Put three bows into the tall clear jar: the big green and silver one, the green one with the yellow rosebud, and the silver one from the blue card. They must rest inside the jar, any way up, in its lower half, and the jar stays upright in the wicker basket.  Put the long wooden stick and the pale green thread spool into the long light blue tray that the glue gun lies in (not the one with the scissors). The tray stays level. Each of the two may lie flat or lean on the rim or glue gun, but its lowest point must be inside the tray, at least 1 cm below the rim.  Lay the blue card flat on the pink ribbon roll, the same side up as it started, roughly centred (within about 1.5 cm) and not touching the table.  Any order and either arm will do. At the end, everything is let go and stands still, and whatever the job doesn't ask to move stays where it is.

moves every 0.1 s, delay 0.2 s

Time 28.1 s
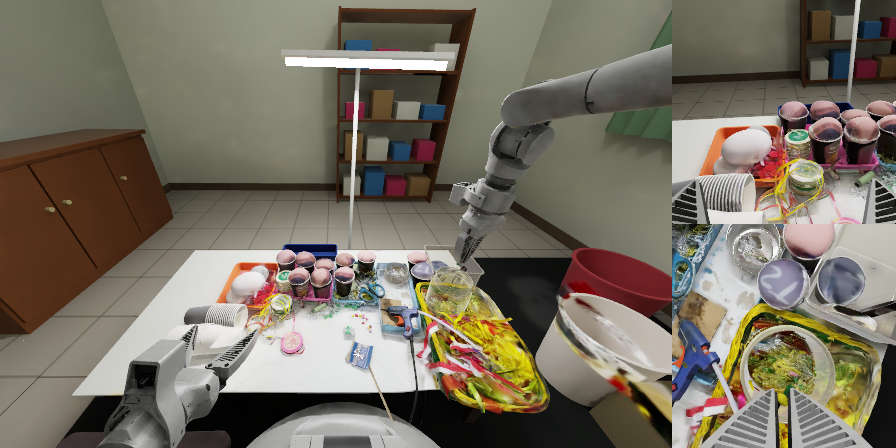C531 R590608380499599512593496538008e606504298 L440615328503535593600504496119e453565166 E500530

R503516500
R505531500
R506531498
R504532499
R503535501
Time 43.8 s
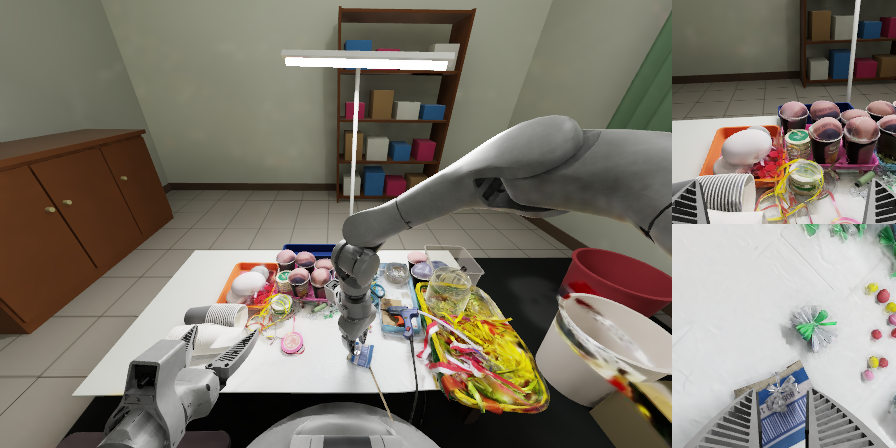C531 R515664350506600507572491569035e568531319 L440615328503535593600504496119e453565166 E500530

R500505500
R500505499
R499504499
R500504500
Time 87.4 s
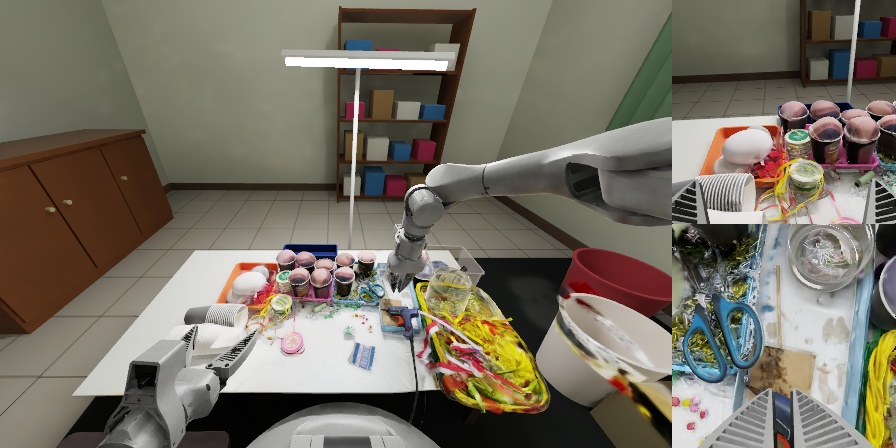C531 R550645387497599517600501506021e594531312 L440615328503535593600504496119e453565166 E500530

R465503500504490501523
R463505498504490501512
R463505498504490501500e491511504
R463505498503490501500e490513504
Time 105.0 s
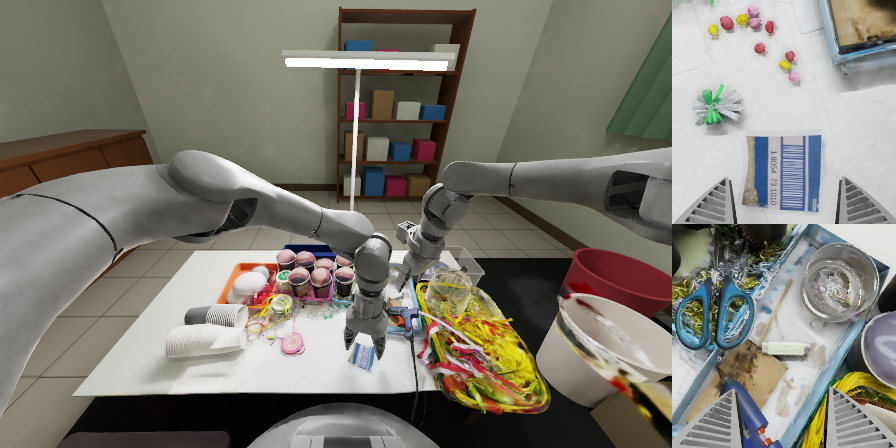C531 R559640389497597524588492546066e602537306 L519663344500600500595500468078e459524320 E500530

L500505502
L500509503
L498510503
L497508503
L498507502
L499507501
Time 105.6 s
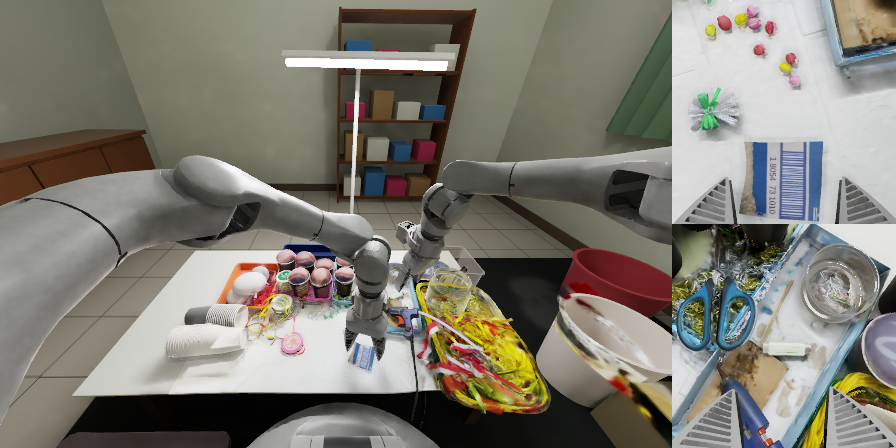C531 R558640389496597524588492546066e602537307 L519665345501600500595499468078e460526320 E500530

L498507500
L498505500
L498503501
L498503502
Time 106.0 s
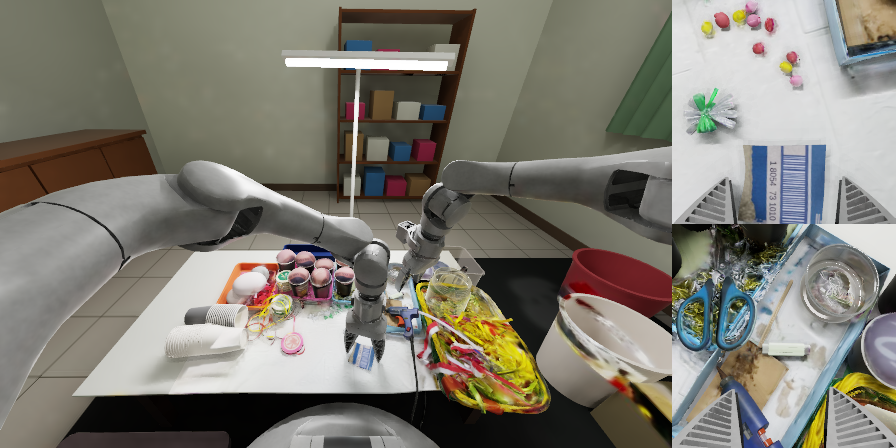C531 R558640389496597524588492546066e602537307 L519667345501600500595499468078e461528320 E500530

L498504501
L498504501
L499503501
L499503501
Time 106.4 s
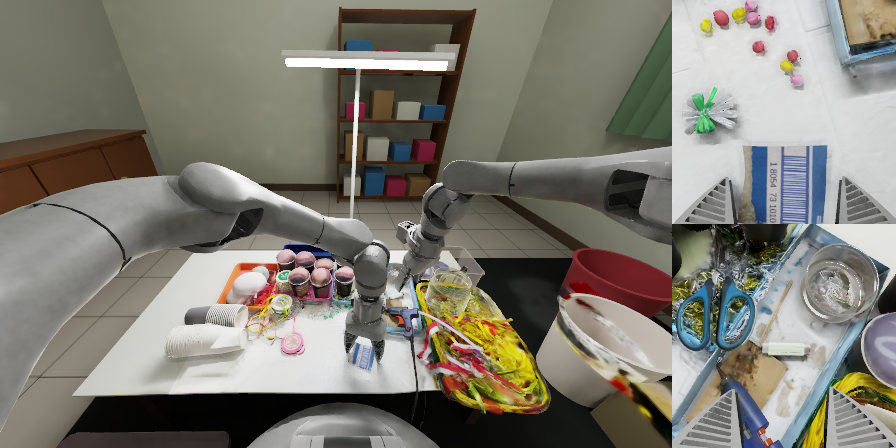C531 R559640389497597524588492546066e602537307 L519668345501600500595499468078e461528320 E500530

L498503501
L498502501
L498501501
L498501501
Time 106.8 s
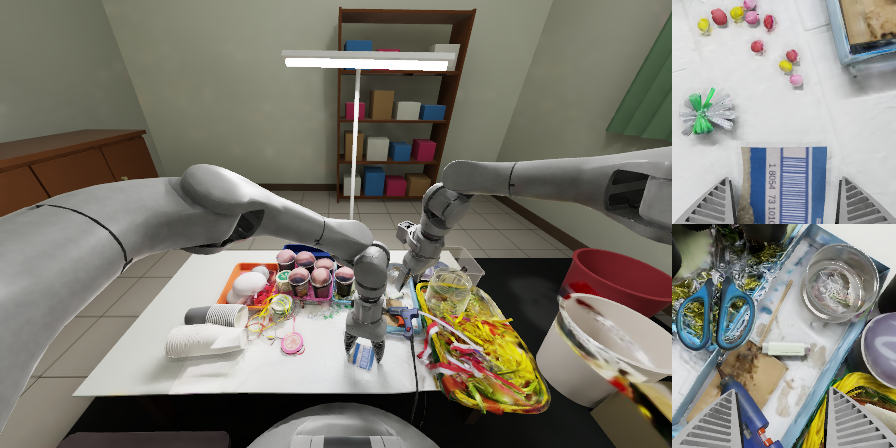C531 R559640389497597524588492546066e602537307 L519669345501600500595499468078e461529320 E500530

L498501501
L498501501
L499501501500500501473
L499501500500500500473
L500500499500500500489
L500500500500500500491
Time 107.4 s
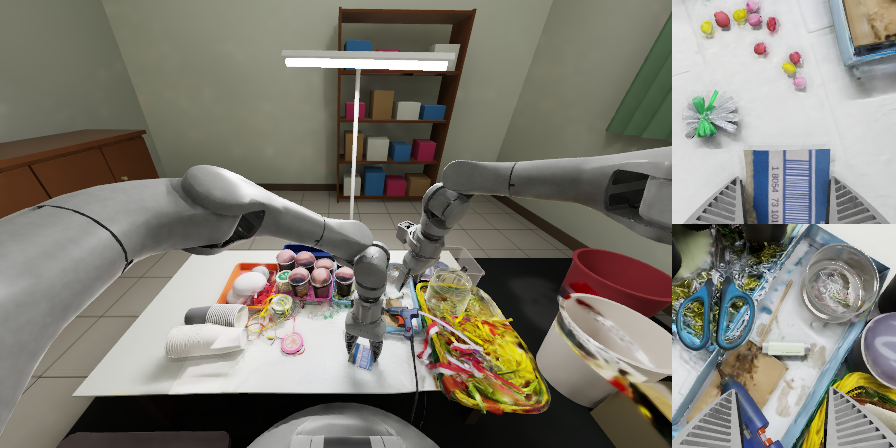C531 R559640389497597524588492546066e602537307 L518669345500600500595500468062e462529320 E500530

L500500501500500500491
L500500501500500500491
L500487500
L500475499
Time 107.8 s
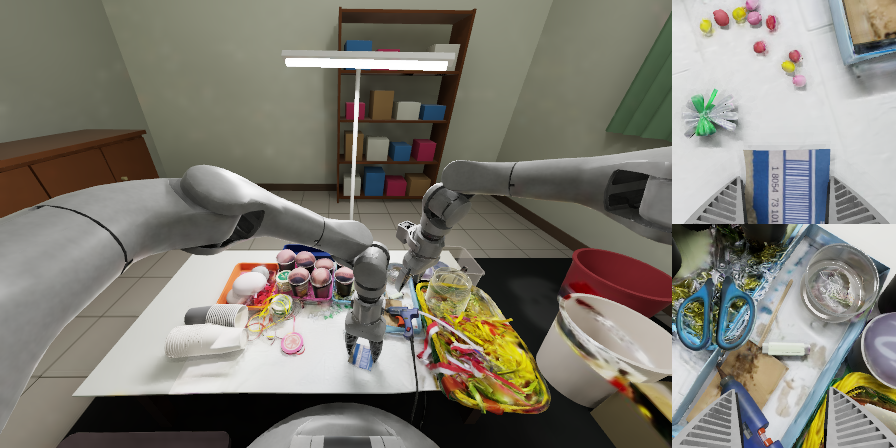C531 R559640389497597524588492546066e602537307 L518669345500600500595500468061e461528320 E500530

L501467501
L501467502
L501480501
L500493501
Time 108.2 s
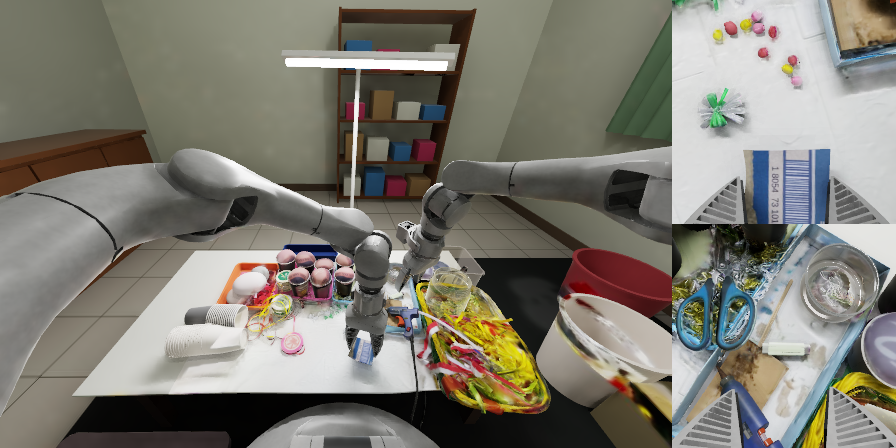C531 R559640389497597524588492546066e602537307 L518660345500600500595500468061e459523320 E500530

L500498499
hold
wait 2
L486498502
L471498505
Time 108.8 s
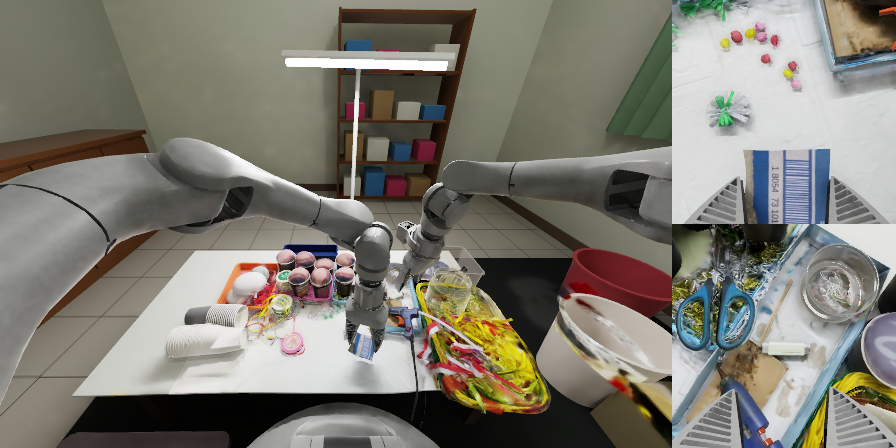C531 R559640389497597524588492546066e602537307 L518656345500600501595500468061e457520320 E500530

L463498509
L477498506
L477498506
L469499507
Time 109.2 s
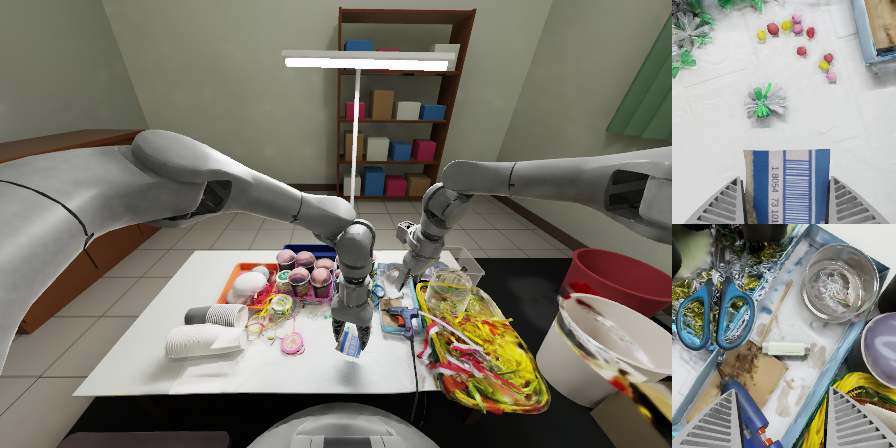C531 R559640389497597524588492546066e602537307 L509656347500600500595500468061e450518320 E500530

Re501493500 L463498508
Re501493500 L477498505
R496496504 L477498506e489491497
R498500500 L469498507e484490496
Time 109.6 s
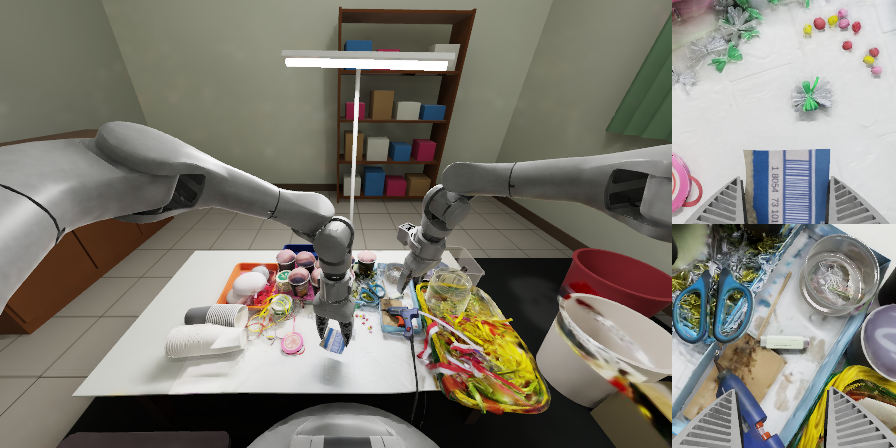C531 R560641388497597523588491546066e602536307 L497655349500600500595500468061e442516320 E500530

R500502499 L464496510
R500502499 L478498506
L477499505
L469498506
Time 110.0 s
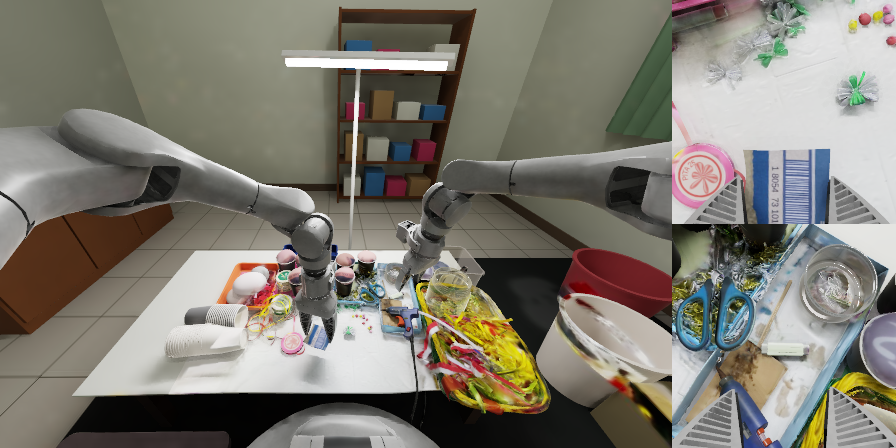C531 R559640389497597524588492546066e602535307 L486654351500600500595500468061e436513318 E500530

L463498507
L478498505
Re500494500 L480509504
Re500493500 L475519505
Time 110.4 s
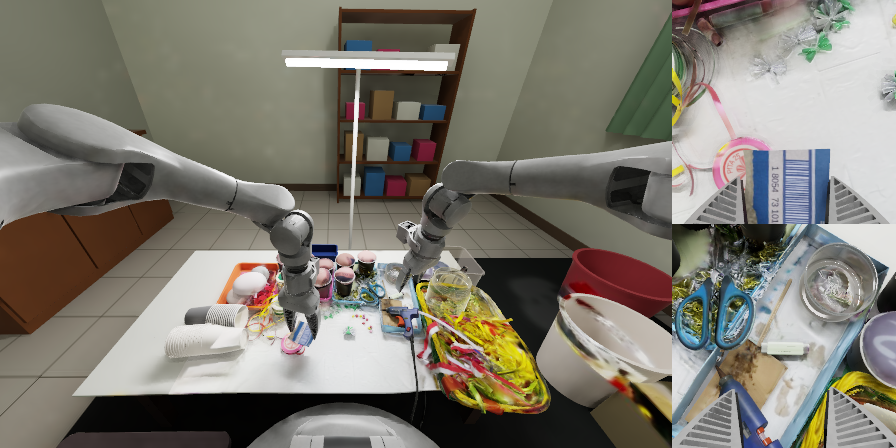C531 R559640389497597524588492546066e602535307 L475653353500600500595500468061e429512317 E500530

R499497503 L476519503
R489503494499492500480 L488519501
R478506488497484499480 L496521500
R474508484496481498491 L498519499
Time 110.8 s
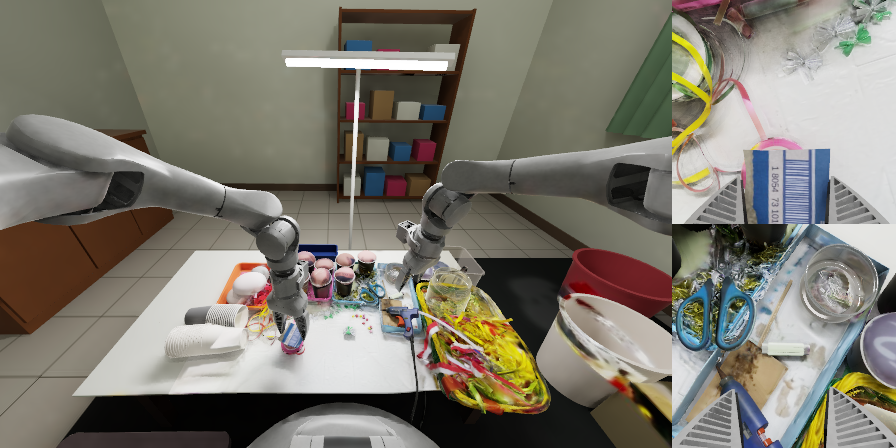C531 R558640389496597524587492548060e602534307 L468659355500600500595500468061e426515317 E500530

R473509484496481498500 L499515500
R474509484496481498500 L499509502
R476510484496481498500 L499504502
R476509484497480498500 L499502502501500500514
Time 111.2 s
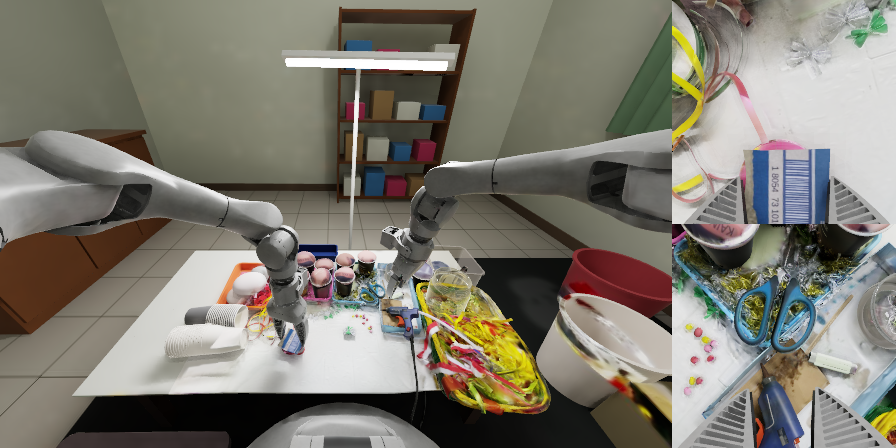C531 R546642384491598518572494569044e597533310 L467665354500600500595500468061e426519317 E500530

R474507486497480498500 L499502502501500500511
R473506486497480499500 L499501501501500501507
R473506488497481499500 L498501501
R477507489497482498500 L498486500
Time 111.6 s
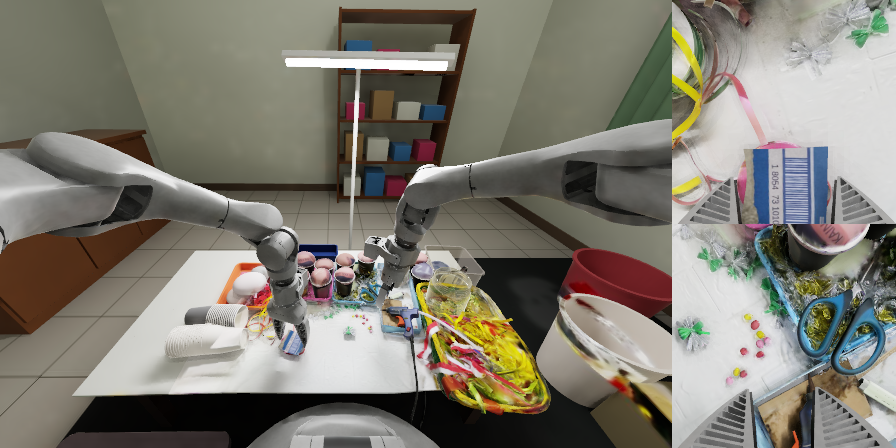C531 R534646377489599510550497587044e591532313 L467665355500600500595500468071e426519317 E500530

R480506491498484498500 L495471499
R485505493499487499500 L495470498e485485492
R486507494499489499500 L491470496e481485490
R486510493498489498500 L487469492
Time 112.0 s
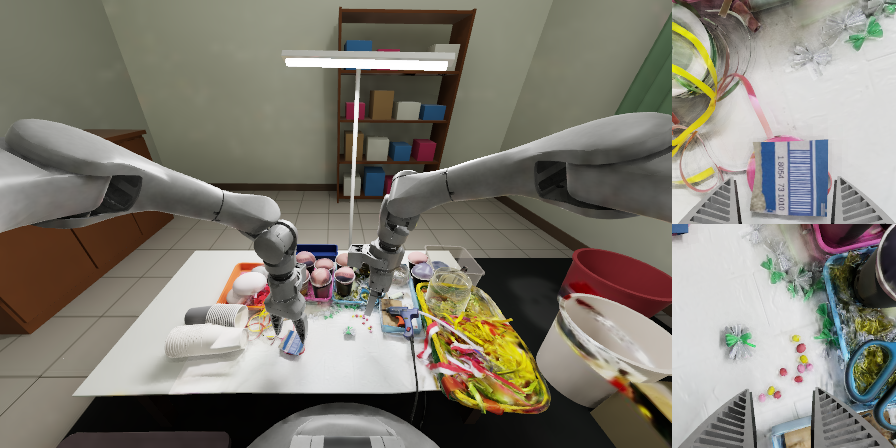C531 R523648372488599503526500597044e584531316 L466657355499600501595501467071e423514315 E500530

R486511491498489498500 L486469494
R494508494499493499500e494506502 L491482497
R495511495e496510501 L493486497
R494515493 L492486494
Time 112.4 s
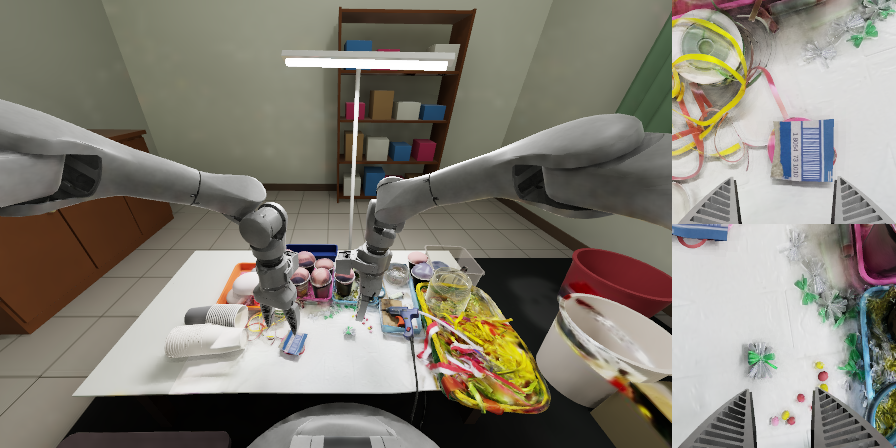C531 R516651370489599500513501599044e579532317 L461648353500600501595501468071e417508311 E500530

R494515492 L492486495
R495512493 L494489496
R497510495 L495491496
R499509496 L496492496e501490496
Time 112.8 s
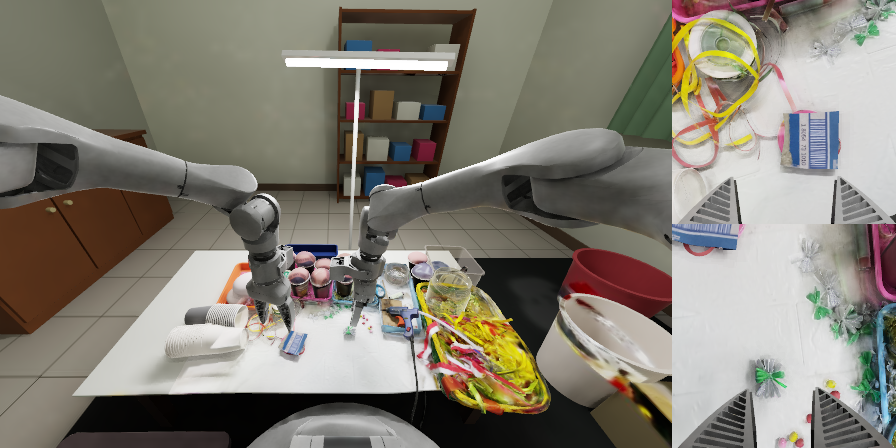C531 R512655368488599500512501599044e577535318 L458643352500600501595501468071e414505309 E500530

R500507496 L496494496e502490497
R501506497 L500492500
R501506498 L500494499
R502506498 L500496497
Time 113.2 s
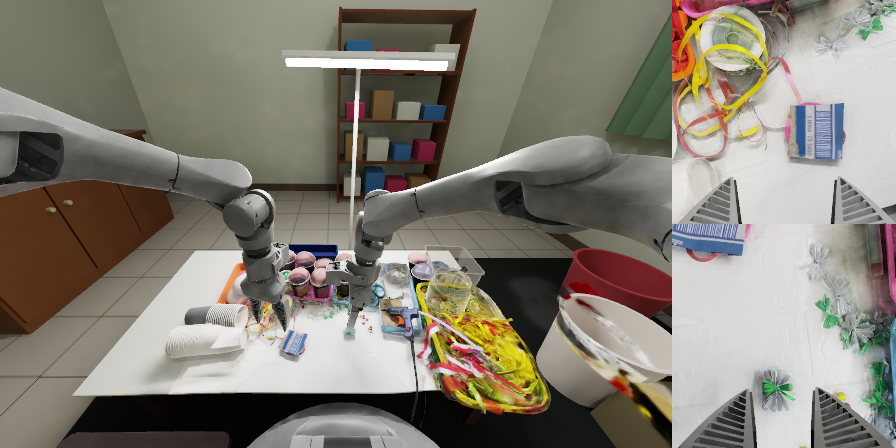C531 R509657366488599500512502599044e575537318 L456640351499600501595501468071e413502307 E500530

R502506497 L499496497
R502505498 L498496497
R503503498 L498498497
R504502499 L500499497
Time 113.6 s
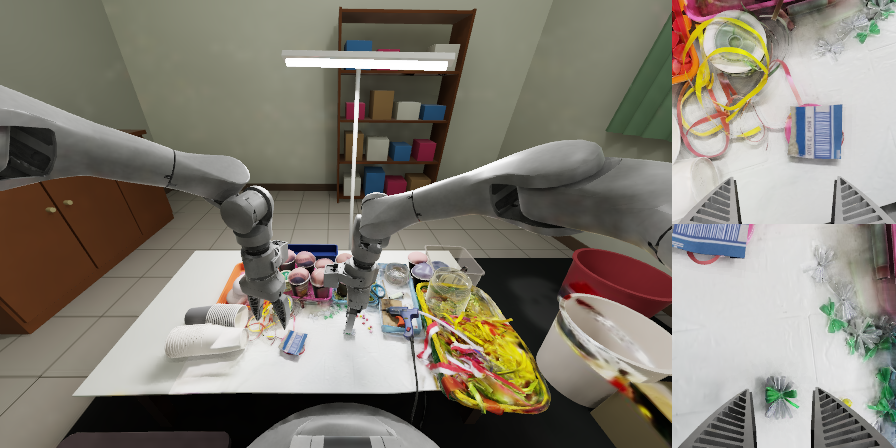C531 R508659366488599500512502599044e574539318 L456638351500600501595501468071e413501307 E500530

R505502499 L500500497
R505502499 L500500498
R505502499
R505502499 L500500498
R504502500
R502500501
hold
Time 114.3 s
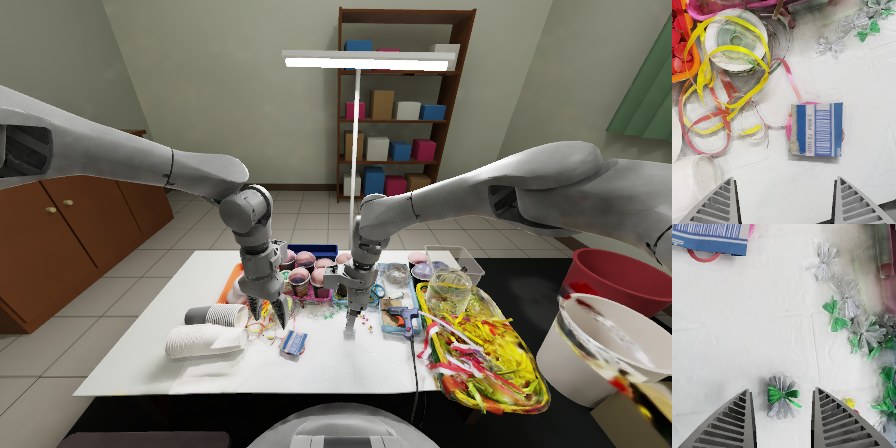C531 R509660365489599500512502599044e574539318 L456638350500600501595501468071e413501306 E500530

hold
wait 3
R501511500500499500500
R502522501500497500500
R501521500
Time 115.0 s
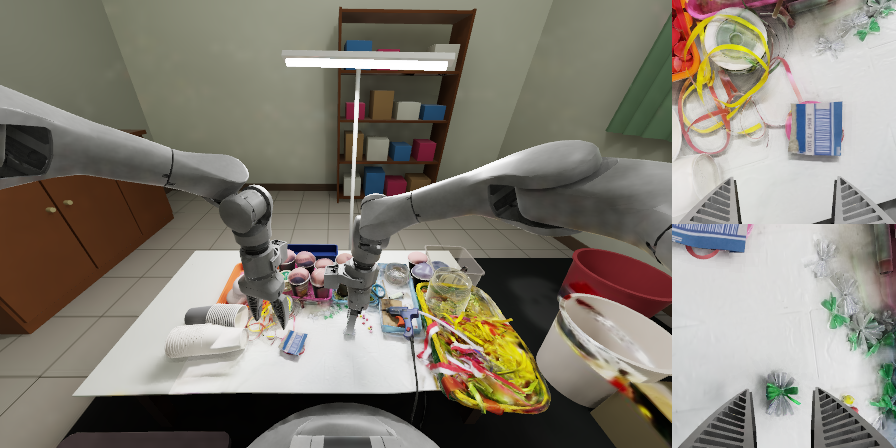C531 R509660366489599500512502599044e574539318 L456638350500600501595501468071e413501306 E500530

R499514499
R500509499
R501507499
R501505500
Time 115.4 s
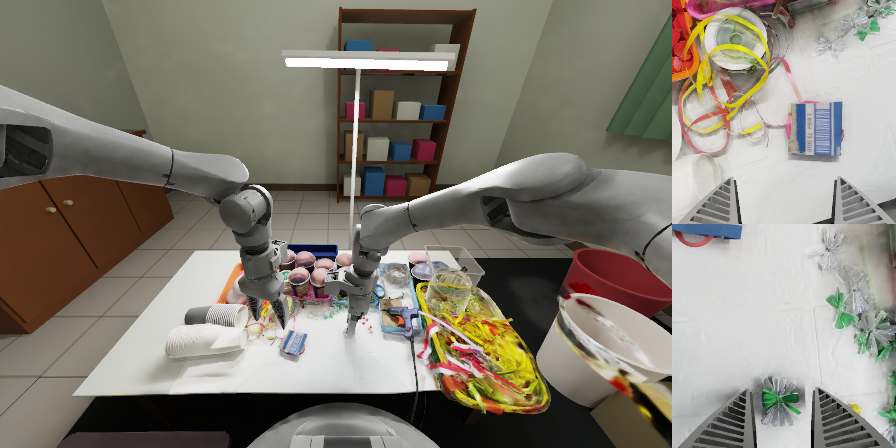C531 R509666366489599499510502599044e573542318 L456638350500600501595501468071e413501306 E500530

R501504501
R501503502501500500464
R501502502501500500464
R500502500500500500482
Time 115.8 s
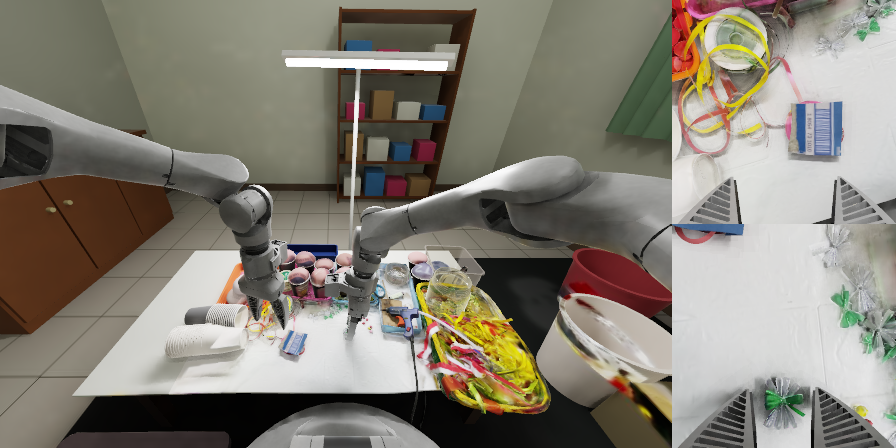C531 R509667365489599499510502599035e573543318 L456638350500600501595501468071e413501306 E500530

R499502499500500500494
R500502499500500500494
R500502499500500500494
R500489499
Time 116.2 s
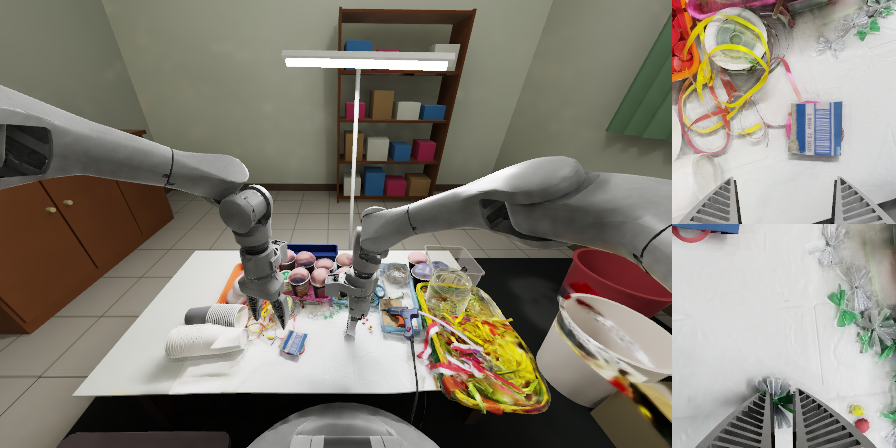C531 R509667366489599499510502599015e573543318 L456638350500600501595501468071e413501306 E500530

R500476499
R500468502
R501467503
R501479502
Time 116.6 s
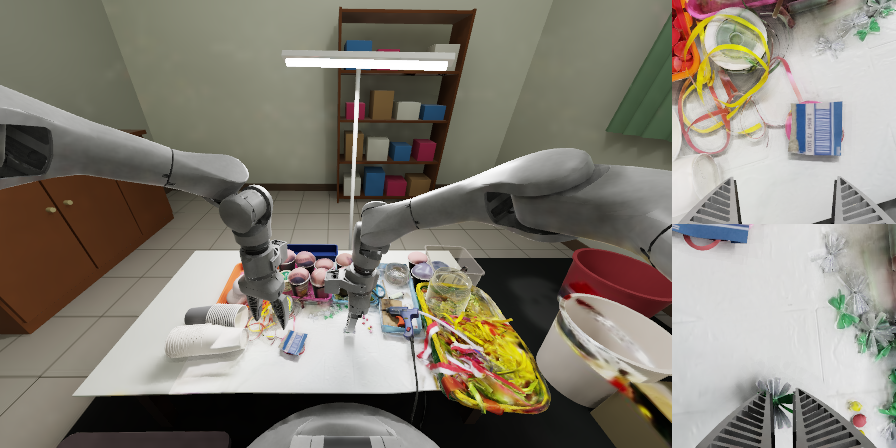C531 R509662365489599499510502599015e574540318 L456638350500600501595501468071e413501306 E500530

R501491501e503500500
R501498499e502504500
R503502498
R502501499
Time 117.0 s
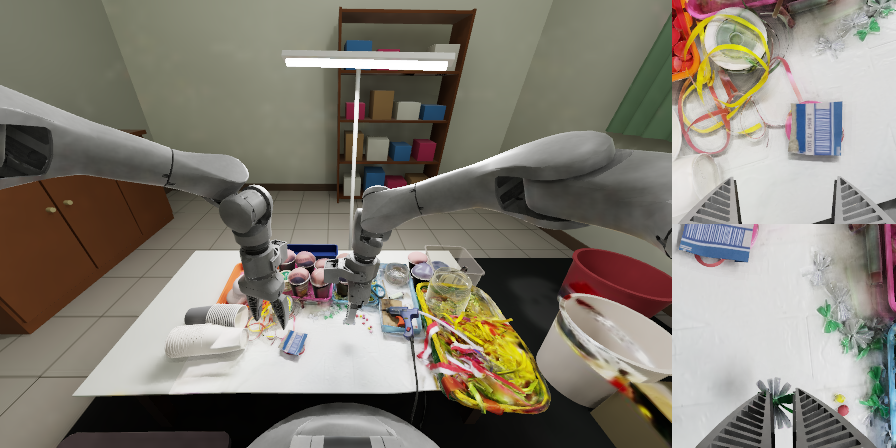C531 R509655366489599500510501599015e575536318 L456638350500600501595501468071e413501306 E500530

R502501500
R502501500
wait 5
R514493502501502499490
R527486505501505499490
R532482507501507499490
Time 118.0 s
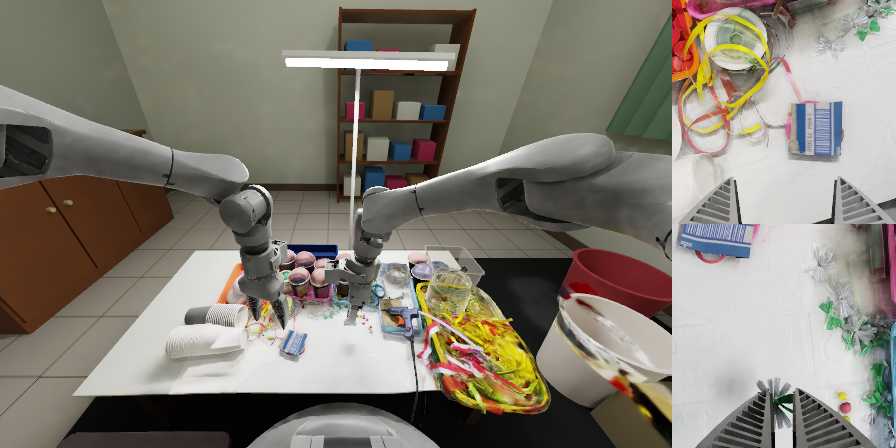C531 R510655366489599500511502599015e576536318 L456638350500600501595501468071e413501306 E500530

R521487505501505500490
R520487504501504500490
R527484505501506500490
R532481507501507500490
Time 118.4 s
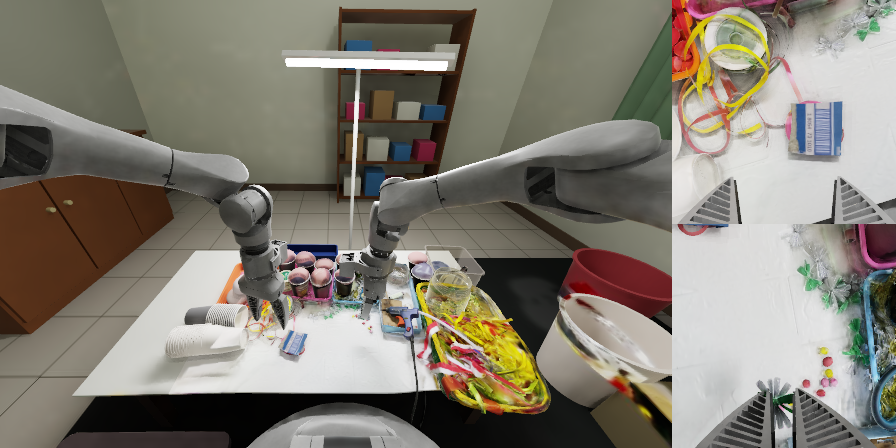C531 R521650367491600501517500598015e584532316 L456638350500600501595501468071e413501306 E500530

R521487505501504500490e516497494
R520487504501504500490e515498494
R526486503500506499490
R532482506501507499490
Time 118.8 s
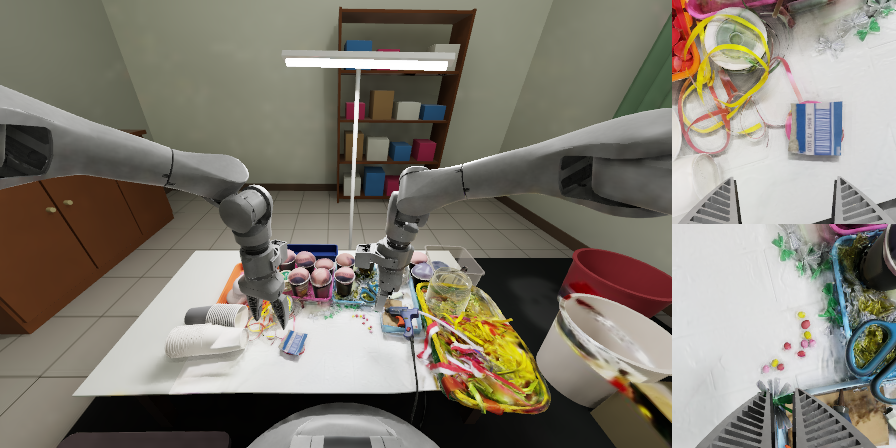C531 R532644369491600503525499597015e591529313 L456638350500600501595501468071e413501306 E500530

R520487504501504500490
R520487504501504500490
R526484504501506500490
R532481506501507500490
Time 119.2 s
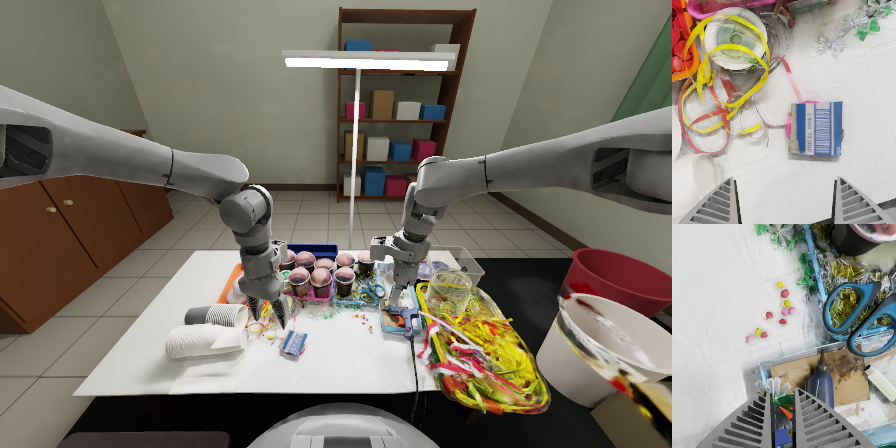C531 R542639371493600505532498595015e597527310 L456638350500600501595501468071e413501306 E500530

R520487504501504500490
R520487506501504499490
R527484506501505499490
R532481508502507500490
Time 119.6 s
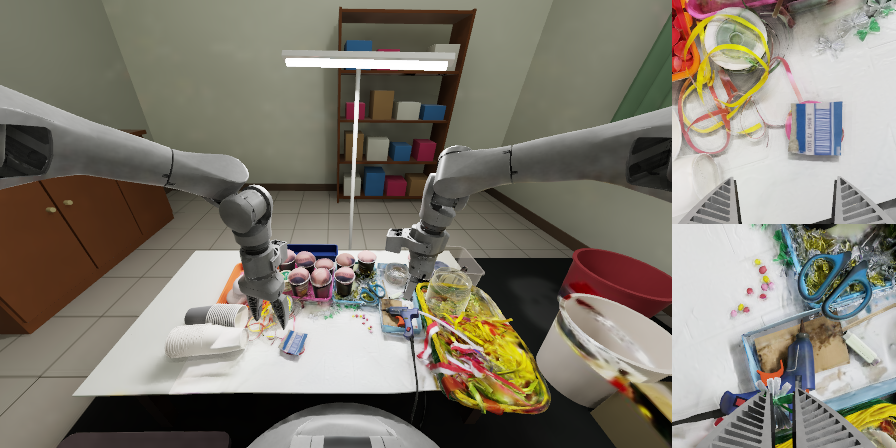C531 R552634372494600506539497592015e603524306 L456638350500600501595501468071e413501306 E500530

R521486506502505500490
R521486505501504500490
R527484506501505499490
R531481509502506499490
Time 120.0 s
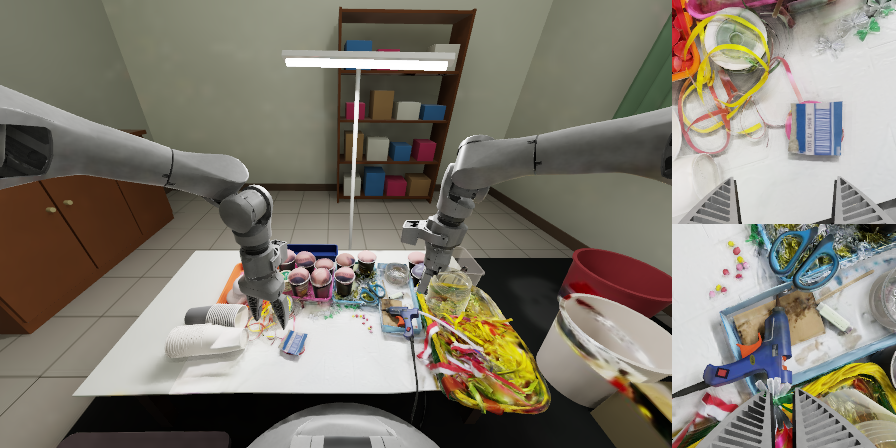C531 R563629373495600507545496589015e607521302 L456638350500600501595501468071e413501306 E500530

R521486507502504500490
R527479508502506500490
R539470509501508499490
R544461512502509499490
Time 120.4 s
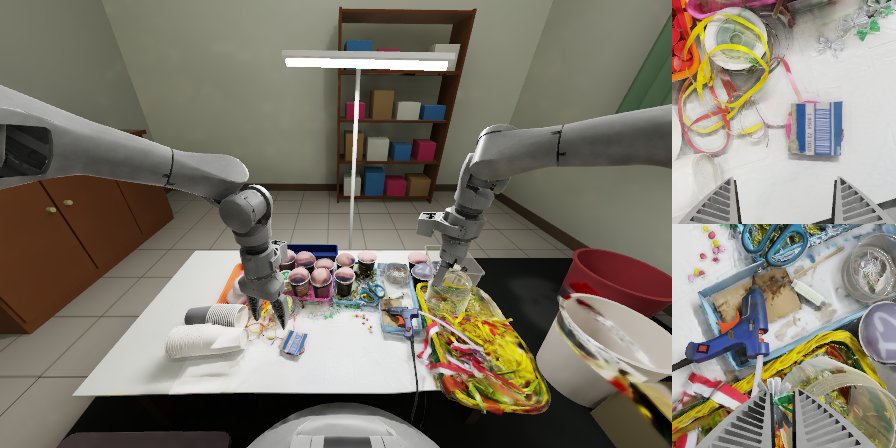C531 R574623375497600509551494586015e611518298 L456638350500600501595501468071e413501306 E500530

R541457513503508499490
R524472510503504500490
R506488506
R499497502
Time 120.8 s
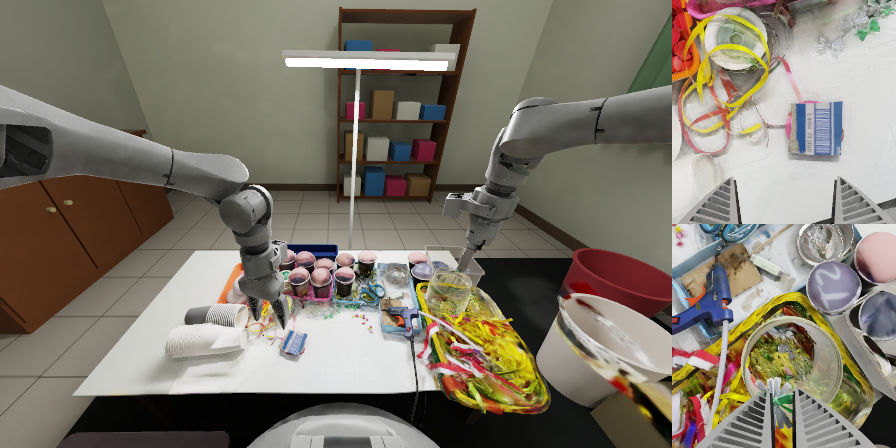C531 R590611378500599510560492579015e614513294 L456638350500600501595501468071e413501306 E500530

R498498502
R498498502
R498498502
hold
hold
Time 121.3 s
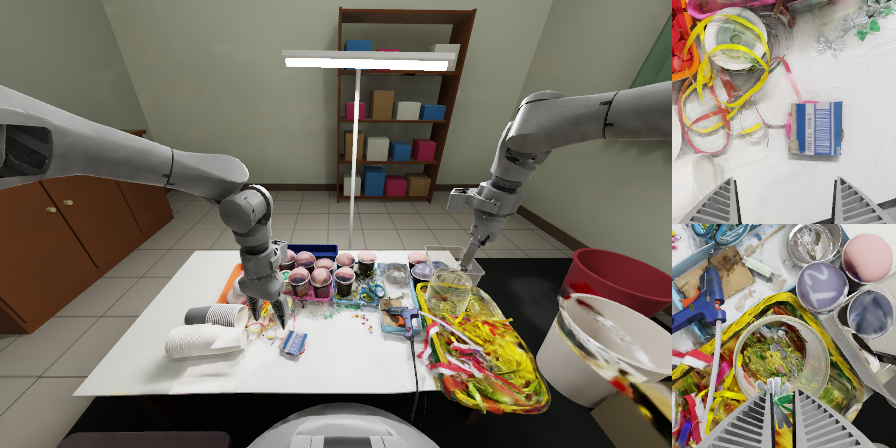C531 R591609379499599511561491579015e614513293 L456638350500600501595501468071e413501306 E500530

hold
R500515502
R500530505
R499531503
R499533502
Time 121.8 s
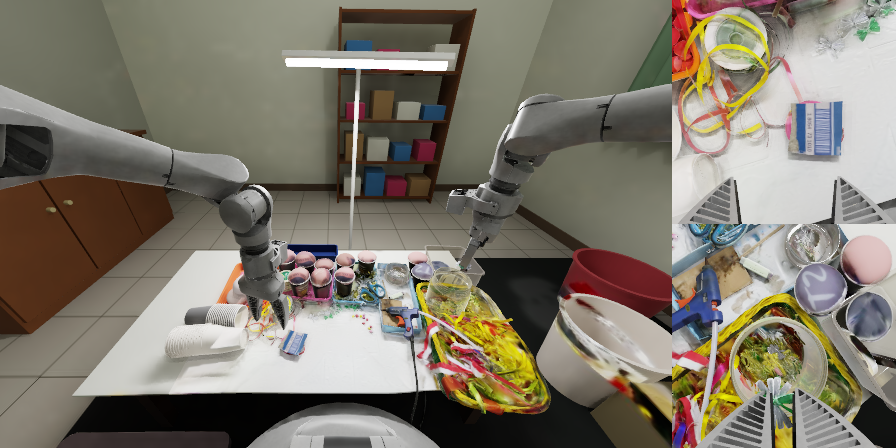C531 R592612380500599512560490579015e614514294 L456638350500600501595501468071e413501306 E500530

R499536504
R499529501
R499529501
R498534504
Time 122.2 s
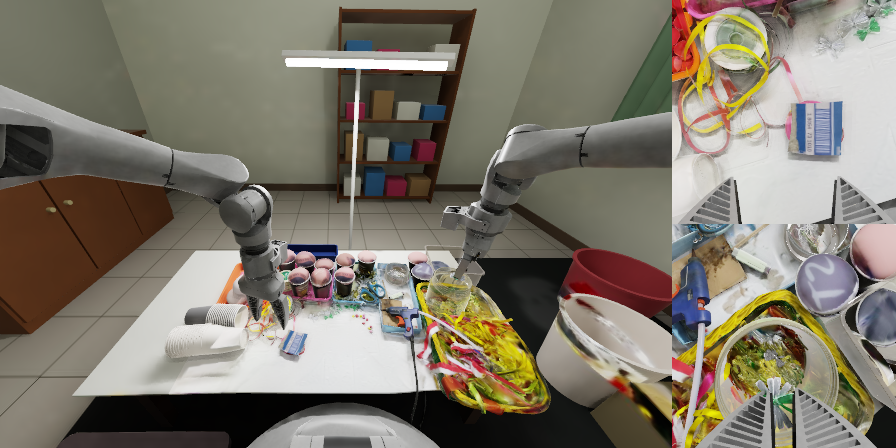C531 R592624381500599512560491579015e614520296 L456638350500600501595501468071e413501306 E500530

R498529501
R498529501
R499533503
R499528501
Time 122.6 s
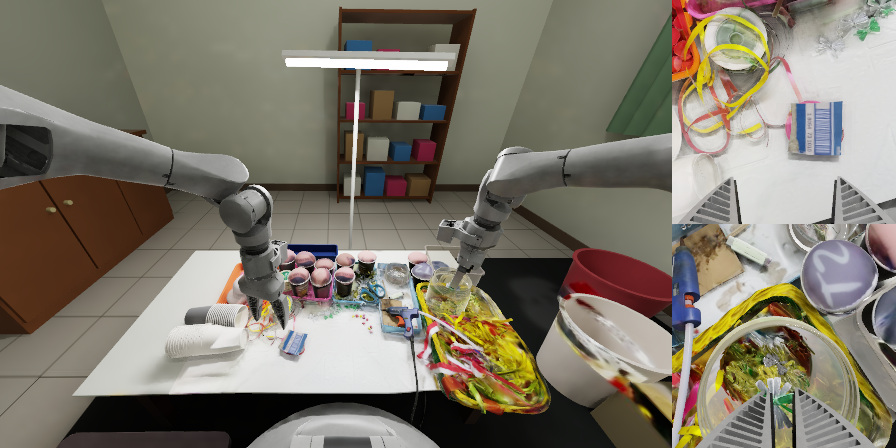C531 R592635383500599512560491579015e612526298 L456638350500600501595501468071e413501306 E500530

R498523500e496518504
R498522502e496519504
R503522498
R502516500
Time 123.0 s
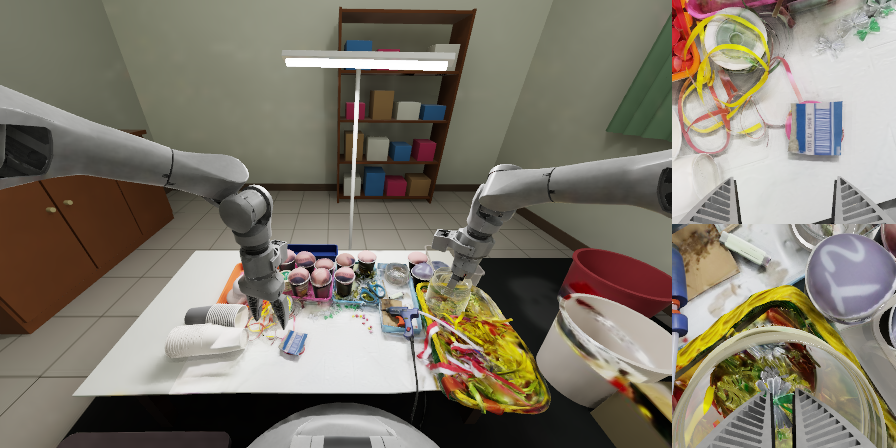C531 R591645384499599512560491580015e611532299 L456638350500600501595501468071e413501306 E500530

R500507502500501500514
R501503501500501500513
R500501500500500500510
hold
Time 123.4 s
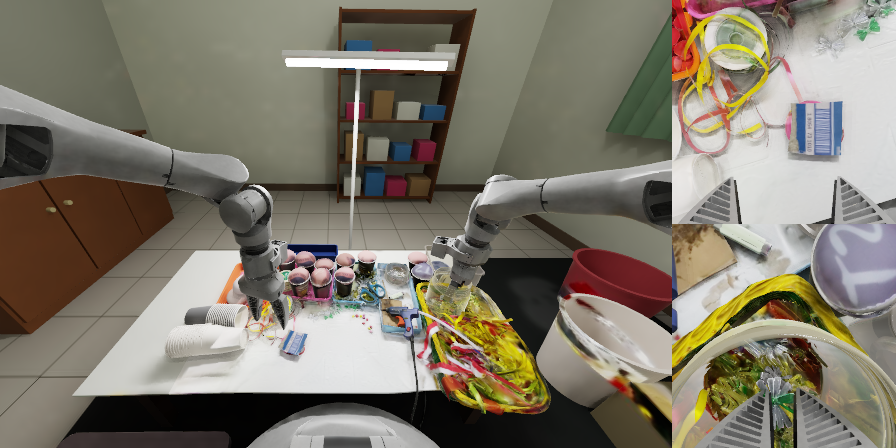C531 R591649384499599511560492579020e610535300 L456638350500600501595501468071e413501306 E500530

hold
hold
R500479497
R500457495
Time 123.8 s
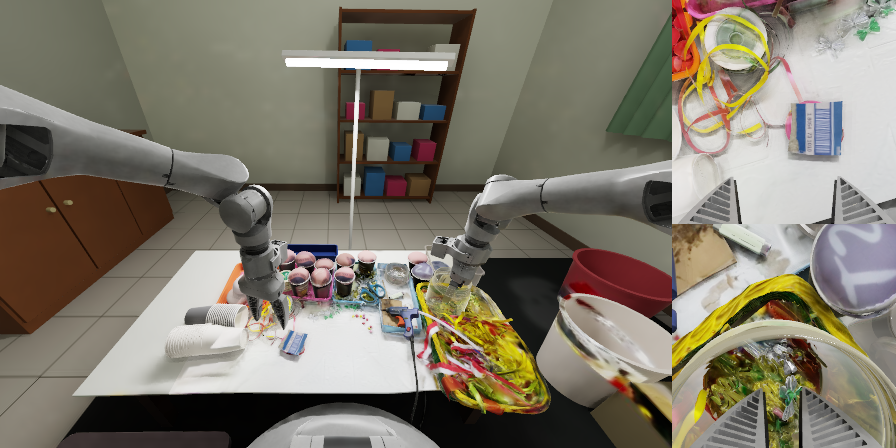C531 R591649384499599511560491579025e611535300 L456638350500600501595501468071e413501306 E500530

R503444497
R503443497
R503443496
R502442496e505477492
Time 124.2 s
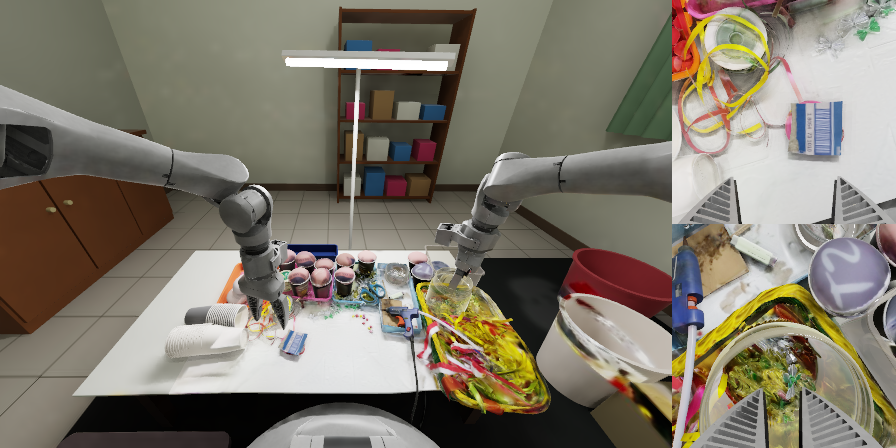C531 R591634382499599510560492580025e613527298 L456638350500600501595501468071e413501306 E500530

R502464500e502488496
R502488501
R502498499
R502499499
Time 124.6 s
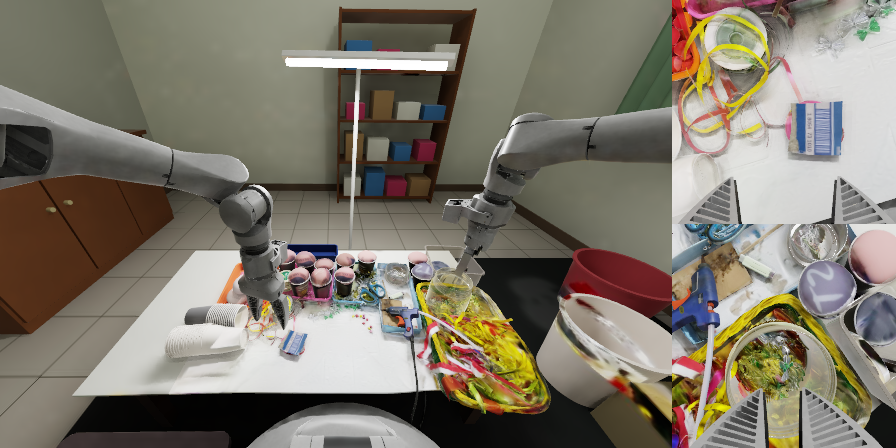C531 R591617381499599511560492579025e614520295 L456638350500600501595501468071e413501306 E500530

R502499499
hold
hold
hold
